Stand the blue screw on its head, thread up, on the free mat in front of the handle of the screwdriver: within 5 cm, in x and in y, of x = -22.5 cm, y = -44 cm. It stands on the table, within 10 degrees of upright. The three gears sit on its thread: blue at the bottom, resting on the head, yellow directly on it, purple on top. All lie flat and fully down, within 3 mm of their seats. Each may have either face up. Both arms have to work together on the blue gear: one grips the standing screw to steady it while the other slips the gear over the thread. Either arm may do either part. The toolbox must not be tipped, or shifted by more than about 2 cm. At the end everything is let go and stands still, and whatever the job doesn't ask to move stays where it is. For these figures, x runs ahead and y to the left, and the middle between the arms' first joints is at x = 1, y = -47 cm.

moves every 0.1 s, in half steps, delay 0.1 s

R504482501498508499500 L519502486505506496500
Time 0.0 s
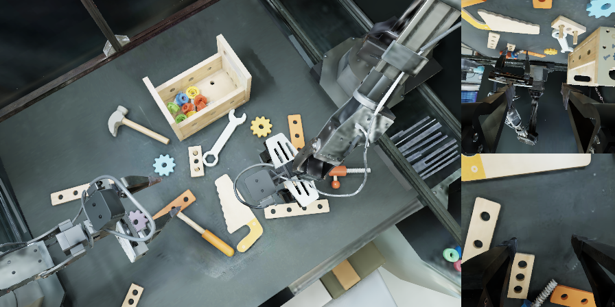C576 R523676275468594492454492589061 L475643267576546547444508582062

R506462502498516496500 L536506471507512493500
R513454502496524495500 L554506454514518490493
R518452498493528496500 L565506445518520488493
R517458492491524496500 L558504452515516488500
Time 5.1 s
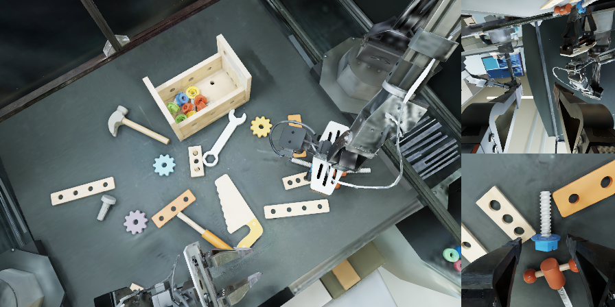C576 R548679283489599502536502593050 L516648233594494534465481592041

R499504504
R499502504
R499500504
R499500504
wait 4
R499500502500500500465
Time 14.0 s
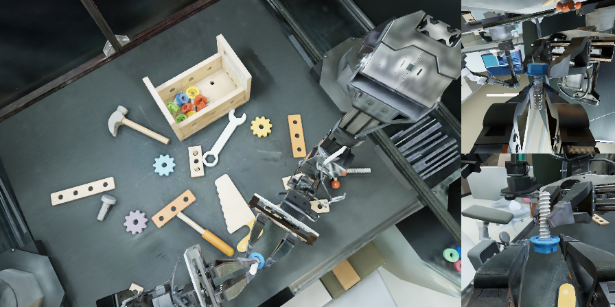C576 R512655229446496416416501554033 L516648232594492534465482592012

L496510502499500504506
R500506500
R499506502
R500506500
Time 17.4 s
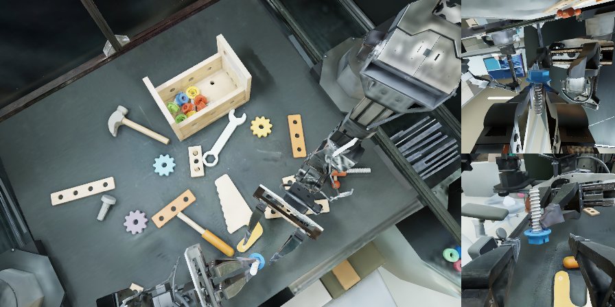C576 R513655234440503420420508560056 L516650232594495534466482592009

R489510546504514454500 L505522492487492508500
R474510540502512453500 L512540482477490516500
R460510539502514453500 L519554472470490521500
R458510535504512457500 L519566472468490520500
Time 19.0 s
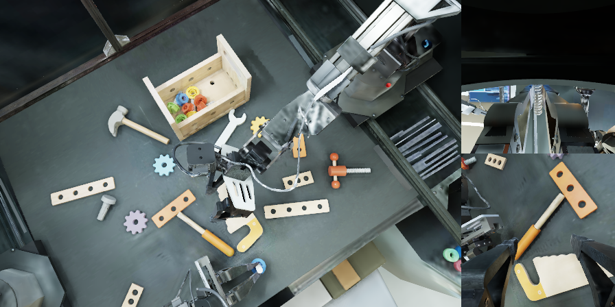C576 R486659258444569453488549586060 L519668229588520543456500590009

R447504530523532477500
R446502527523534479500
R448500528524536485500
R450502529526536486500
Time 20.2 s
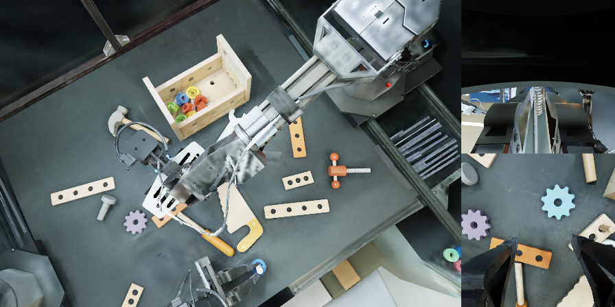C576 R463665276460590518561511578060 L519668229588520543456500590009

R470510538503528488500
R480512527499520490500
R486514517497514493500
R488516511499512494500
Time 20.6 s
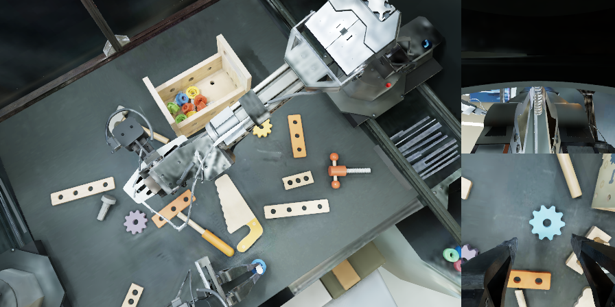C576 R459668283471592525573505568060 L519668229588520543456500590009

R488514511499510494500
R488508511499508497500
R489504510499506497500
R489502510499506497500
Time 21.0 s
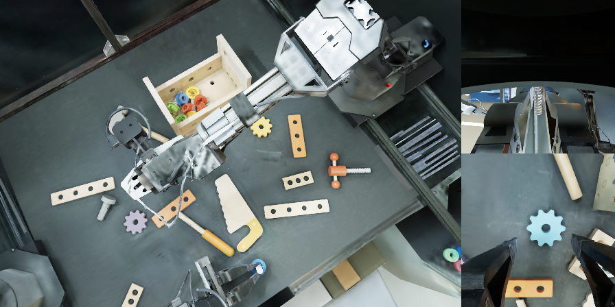C576 R458672285476594525577503564060 L519668229588520543456500590009

R493502507
R490502508498506499500
R489502510
R491498506
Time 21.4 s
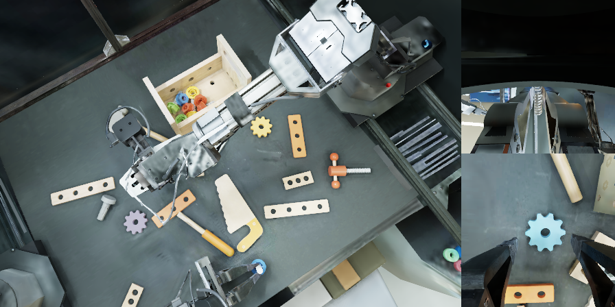C576 R457674286478594525578501562060 L519668229588520543456500590009

R492494504
R493492500
R492492502
R493492500
R493494503
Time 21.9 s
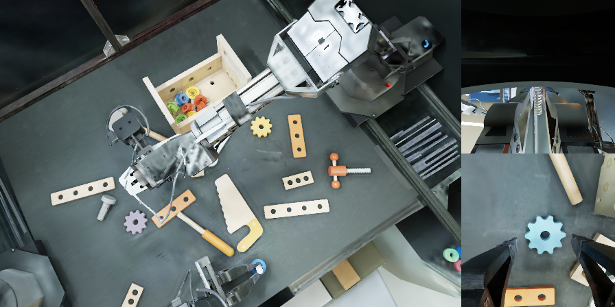C576 R457675287479595525579501561060 L519668229588520543456500590009

R496494502
R496496502
R497496501
hold
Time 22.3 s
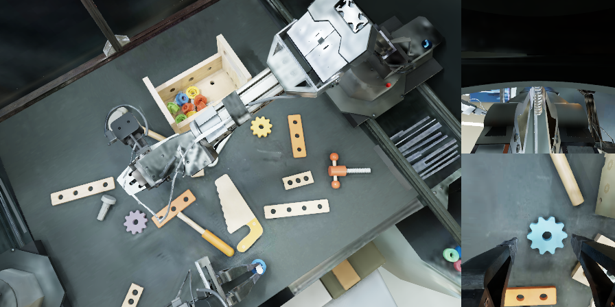C576 R456674287478594525579502561060 L519668229588520543456500590009

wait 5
R503504502 L501500498
R507506504 L500502500
R508508505 L501504498
R510510507
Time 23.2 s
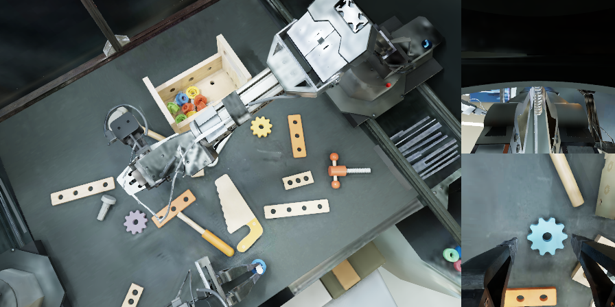C576 R456674287478594525579502562060 L519668229588520543456500590009

R508510505 L502504501
R507508504 L500506500
R505510503 L501504503
R505508503
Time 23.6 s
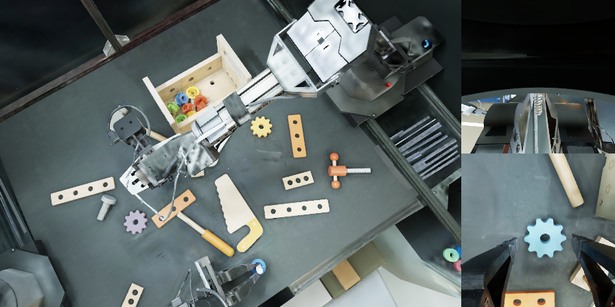C576 R457676287478594525579502562060 L519668229588520543456500590009

R505510503 L503502499
R506514502
R505518503
R505518503
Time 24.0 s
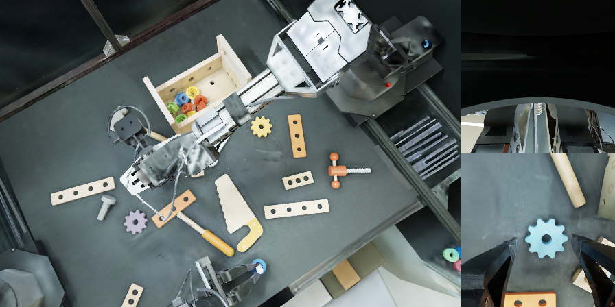C576 R456677287477594525579503562060 L519668228588520543456500590009

R507518504 L500502500
R507520504
R507520504
R507518504 L500500500
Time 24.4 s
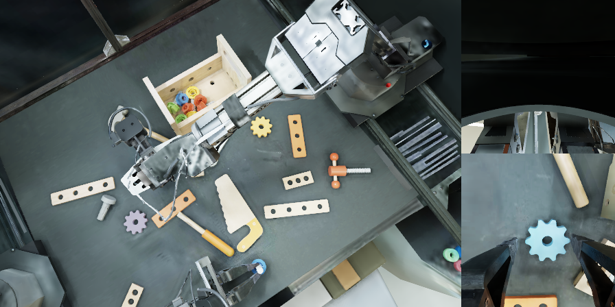C576 R456679287477594525579503562060 L519669228588520543456500590009

R505512503 L497506501
R507510504 L500508500
R507512504 L500506500
R507510504 L500506500
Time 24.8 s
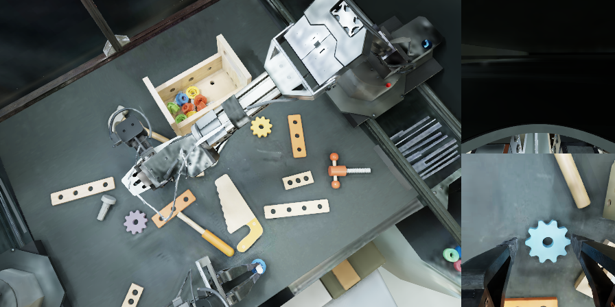C576 R456679287477594525579503562060 L519670228588520543456500590009

R507510504 L500506500
R500500500500500500500 L500500500
hold
R502498501
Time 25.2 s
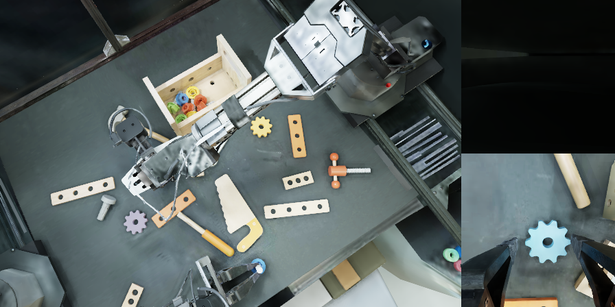C576 R456679287477594525579503562060 L519670228588520543456500590009

R502496501
R503496499
R503496499
R501496498 L500502500
R501496498 L500504500
R501496498 L500506500
R501496498 L500510500
R500496500 L500512500
R500496500 L501510503
L500510500
L500512500
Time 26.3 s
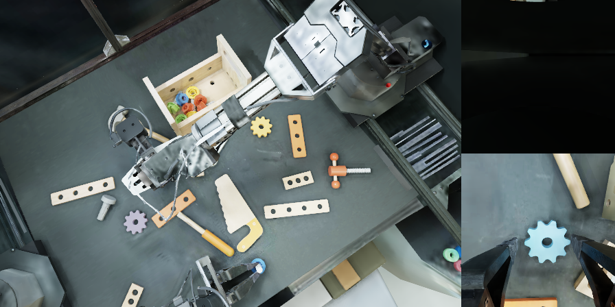C576 R456679287477594525579503562060 L519671228588519543456500590009

R501496498 L500516500
L500500500
L500500500500500500500
hold
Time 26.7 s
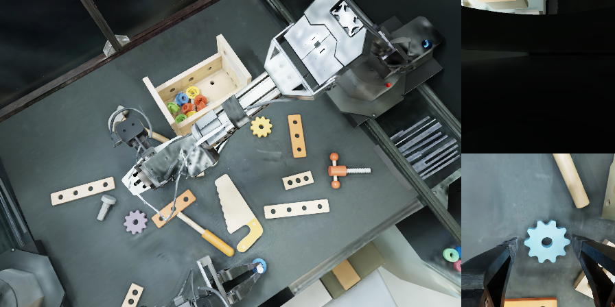C576 R456679287477594525579503562060 L519671228588518543456500590009

hold
R498500499
R500504500
R498504499 L498504499
R500508500 L498504499
R500508500500500500478
R500506500500500500478
R500508500500500500487
R503510499
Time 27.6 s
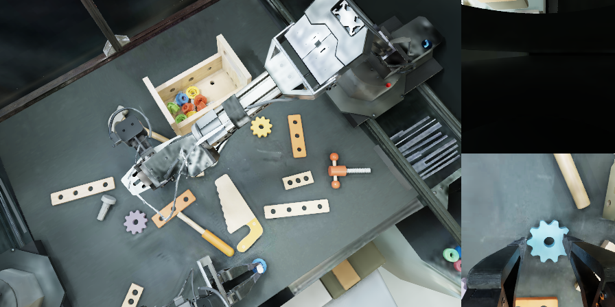C576 R456679287477594525579503562040 L519671228588518543456500590009

R502510501
R503512502 L499504502
R502510501
R504482498501494498500
R509456494501486498500
R522436481499474497500
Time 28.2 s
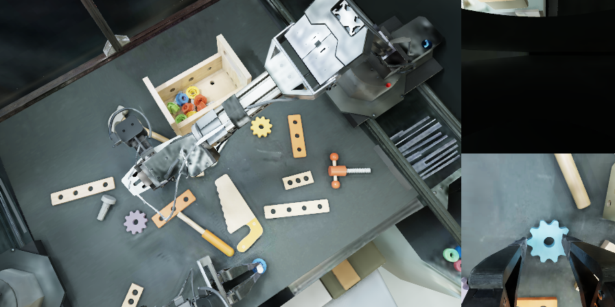C576 R456679287477594525577502563039 L519671228589518543456500590009

R527420465498464499500
R526432464497470501500
R534444455498468499500
R543450449499462497500 L499504502
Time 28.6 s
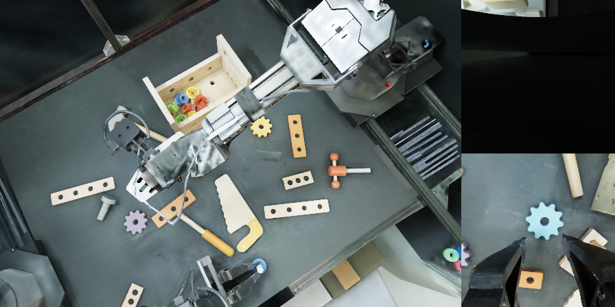C576 R461670283475595521565500576039 L519671228589518543456500590009

R536458456498470499500
R540466450497468501500
R548470445498464499500
R538470453497470501500
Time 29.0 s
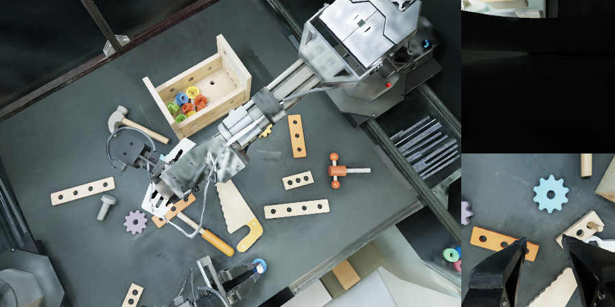C576 R468666275474595516549499587039 L519671228589518543456500590009

R541470448497468501500
R548470445497462501500
R537474455497470501500
R541474448496468502500
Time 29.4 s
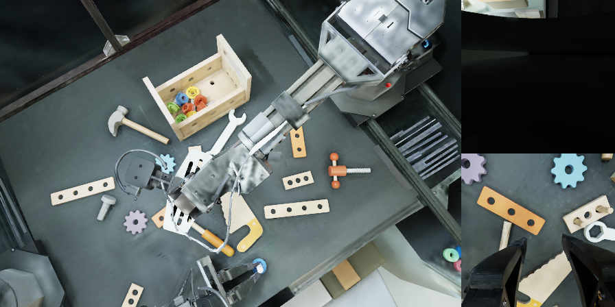C576 R475663267473596511531498595039 L519671228589518543456500590009

R548474445496464502500
R539474451496470502500
R542472446496468502500
R547472443496462502500
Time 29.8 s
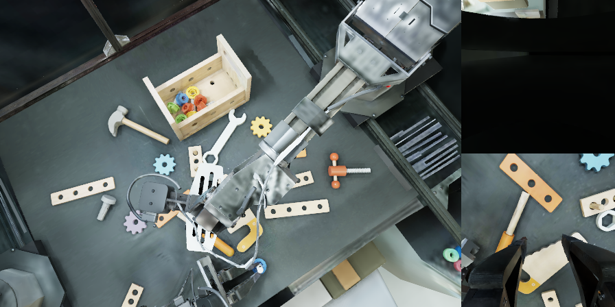C576 R483661258472596505513499599039 L519671228589518543456500590009

R540474454496468502500
R546476449496468502500
R548474445495464504500
R541476453495470504500
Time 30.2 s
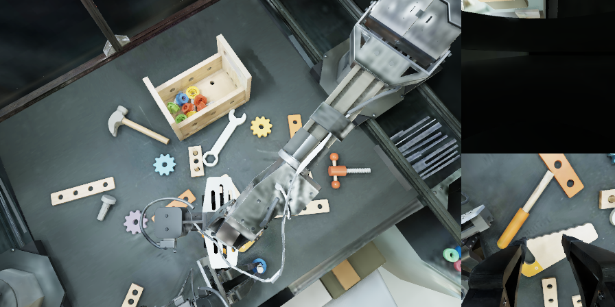C576 R490659250471596499493499600039 L519671228589518543456500590009

R547474447495466504500
R549474444495462504500
R541476453495470504500
R547476447495468504500
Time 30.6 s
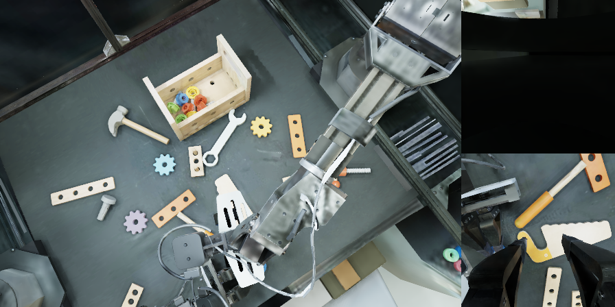C576 R498657242471595492474500596039 L519671228589518543456500590009

R552474443494462506500
R540474454494470506500
R546478449494466506500
R545482450494464506500
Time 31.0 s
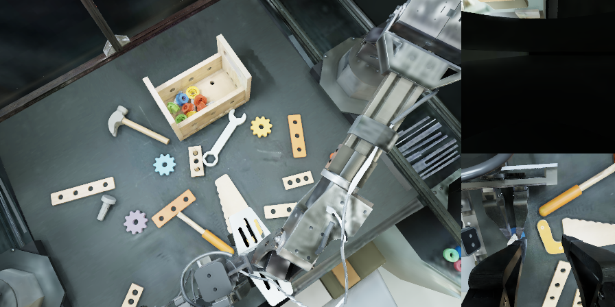C576 R506655234471595485456501590039 L519671228589518543456500590009

R536484459495470504500
R533492464493468503500
R526502467493466503500
R523504472495470504500
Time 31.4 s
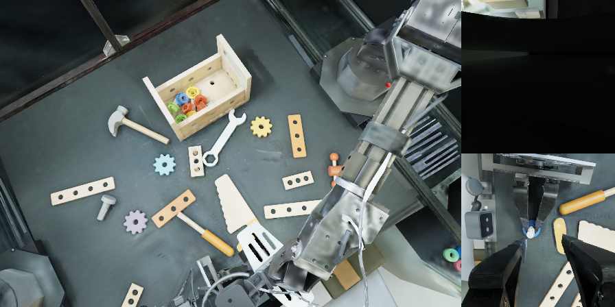C576 R512655228473594478439501579039 L519671228589518543456500590009

R516506479496484502500
R512510486497492501500
R507514493
R506518494
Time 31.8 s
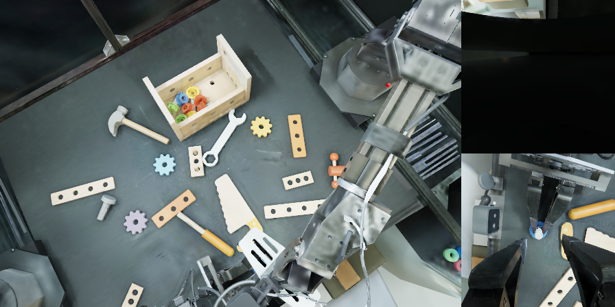C576 R514657226474593474432501574039 L519671228589518543456500590009

R504518493
R506516494
R506516494
R506516494
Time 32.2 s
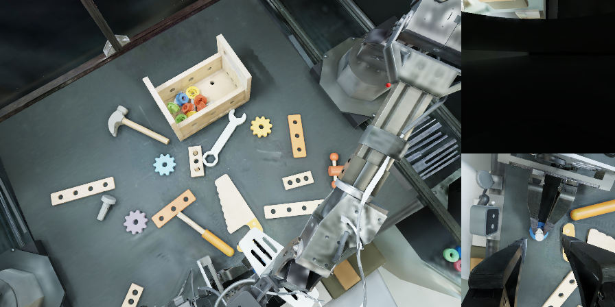C576 R514659225474593474432502573039 L519671228589518543456500590009

R504512493
R503510495
R503506495
R505504496
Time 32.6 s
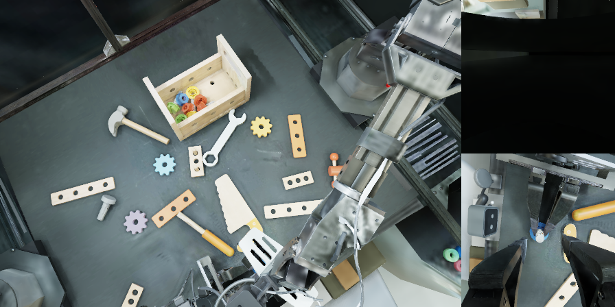C576 R514661225474593474432502573039 L519671228589518543456500590009

R502502497
R503502495
R503502495
R505500496
R502498497
hold
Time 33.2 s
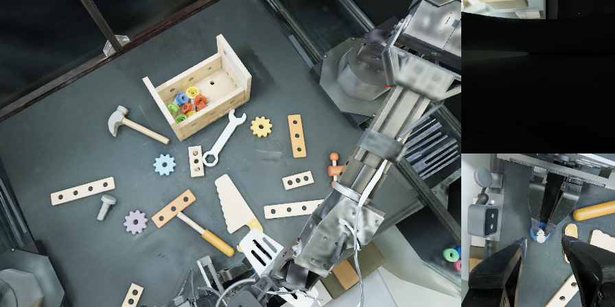C576 R514661225475593474432502573039 L519671228589518543456500590009

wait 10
R492488509500508500500
R485478519500516500500
R470476535501530498500
R453472546501538498500
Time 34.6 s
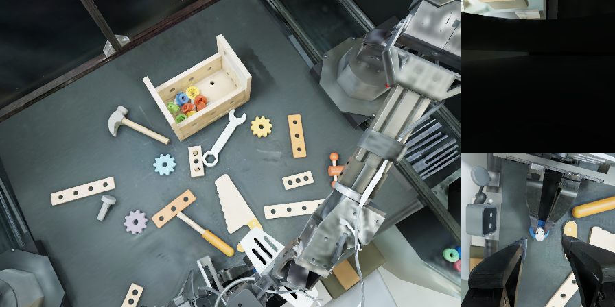C576 R514661227475594476435502576039 L519671228589518543456500590009

R438476555499544497500
R432480556499546497500
R432482553500546500506
R434486553500546500506
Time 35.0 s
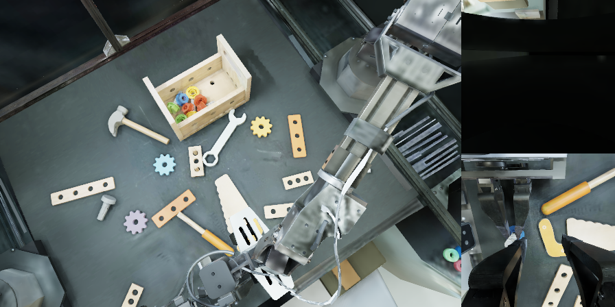C576 R505661236473595485456502590040 L519671228589518543456500590009

R437490552501544498506
R437494552501544498500
R437498556503546499500
R437500556503546499500
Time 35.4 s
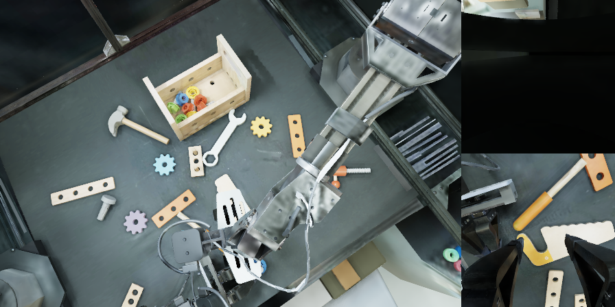C576 R495660245471595493482502598046 L519671228589518543456500590009

R438500555502546501506
R437500556502546501506
R437498556502546504505
R438498555503546502500
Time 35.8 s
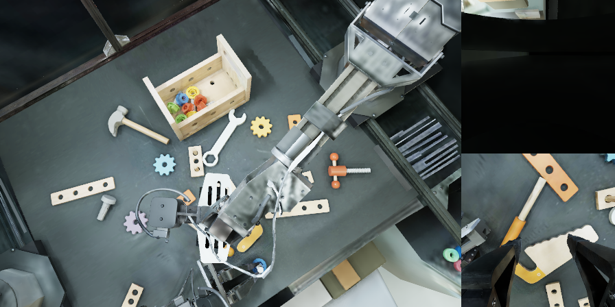C576 R485661255471596502510501600052 L519671228589518543456500590009

R437498556502546504500
R438498558502546504500
R438500558501546506506
R438500558501546506505
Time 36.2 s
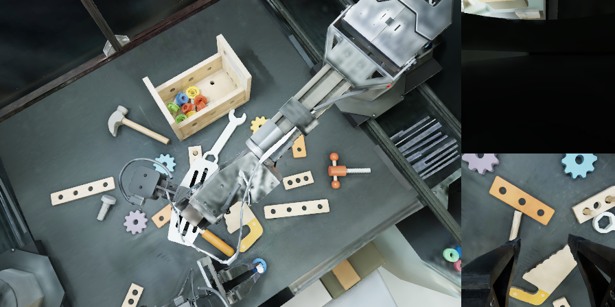C576 R475662264472595511536500593054 L519671228589518543456500590009

R439502560501546506505
R439506563501546506500
R443512568502546504500
R449514567502542504500
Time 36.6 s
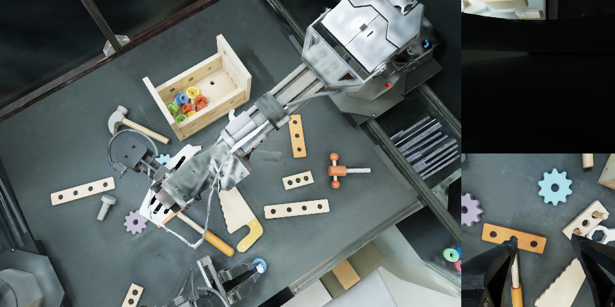C576 R466664274474595518560501580060 L519671228589518543456500590009

R464508551502530504500
R473514537502522504500
R477520531502518501500
R481524528502516501500
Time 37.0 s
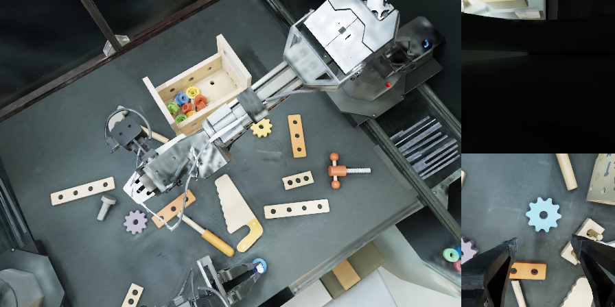C576 R461668283477595523573501568060 L519671228589518543456500590009

R480518527501514503500
R481512526501514503500
R485510523501512503500
R486504517501510503500
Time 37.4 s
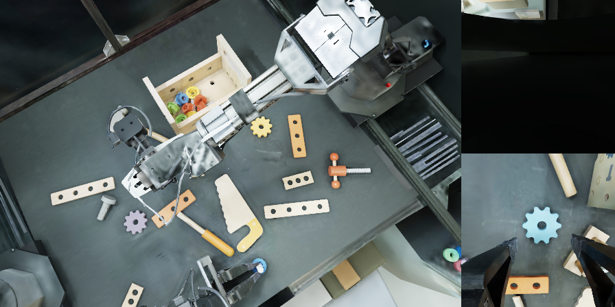C576 R459672286479595524578501563060 L519671228589518543456500590009

R488502514501506503500
R490502512
R489502510
R492506512
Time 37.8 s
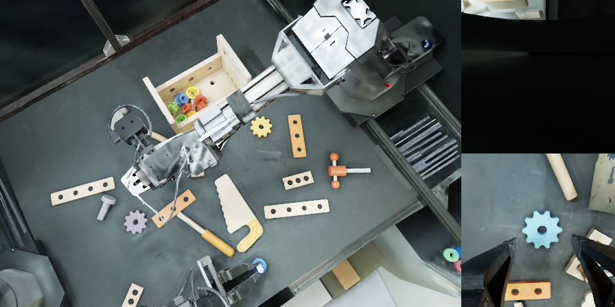C576 R459673286479595525579501562060 L519671228589518543456500590009

R492508512
R492504512
R494500513
R496500514
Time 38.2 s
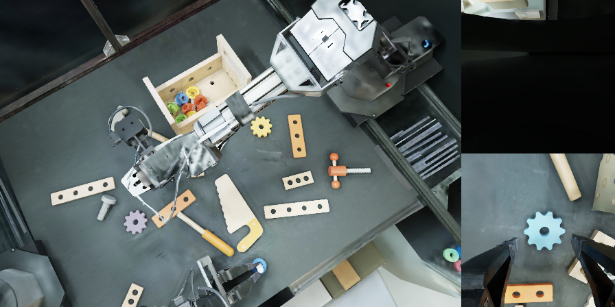C576 R458675286479595524579502562060 L519671228589518543456500590009

R497498512
R496498514
R496498514
R498500511
R500500507
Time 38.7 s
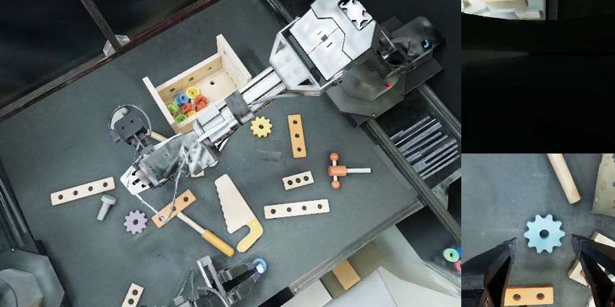C576 R458675287478594525579502561060 L519671228589518543456500590009

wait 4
R500508500
R500516500
R500514500
R500516500
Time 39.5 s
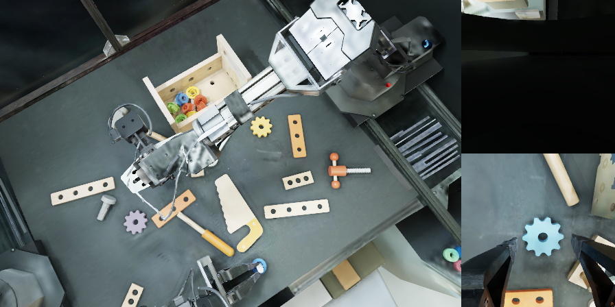C576 R458676288479594525580502560060 L519671228589518543456500590009

R500518500
R500518500
R498516499
R498516499
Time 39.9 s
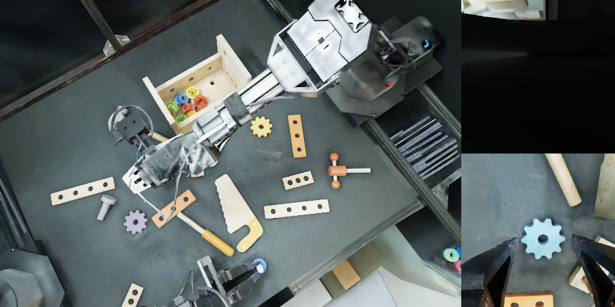C576 R458678288479594525580502561060 L519671228589518543456500590009

R500518500
R500512500
R500508500
R500506500
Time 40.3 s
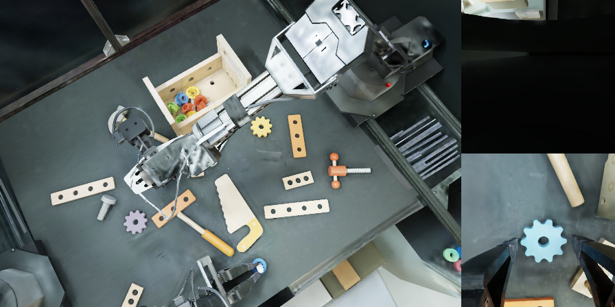C576 R458680288479594525580502561060 L519671228589518543456500590009

R498504499
R500506500
hold
hold
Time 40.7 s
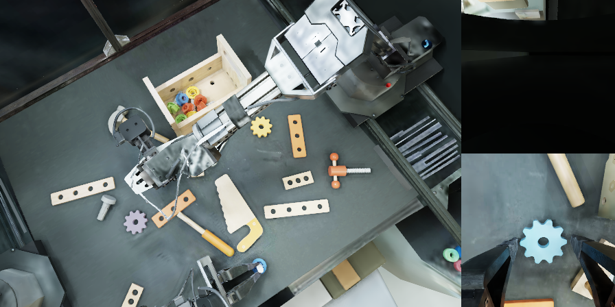C576 R458680288479594525580502561060 L519671228589518543456500590009

hold
hold
R500500500500500500478
R500498500500500500478
R501498498500500500485
